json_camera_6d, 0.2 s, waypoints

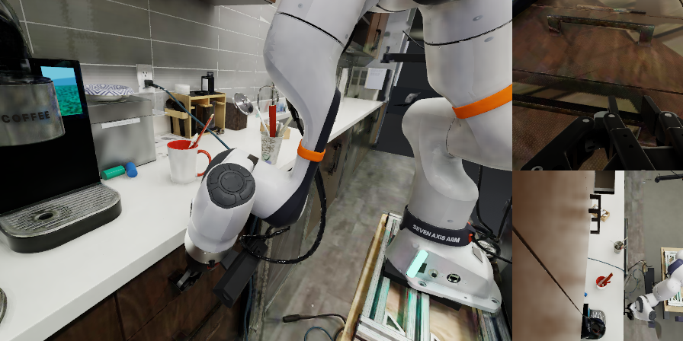R -141 245 578, -30 66 68, -53 48 -70, 29. Camera 554, 9 -91 -40
{"arm": {"position": [-0.141, 0.245, 0.578], "rotation": [0.792, 0.575, -0.206, -0.529, 0.479, -0.700], "gripper": 0.029}}

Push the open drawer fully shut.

{"arm": {"position": [-0.146, 0.250, 0.581], "rotation": [0.791, 0.574, -0.213, -0.534, 0.477, -0.698], "gripper": 0.028}}
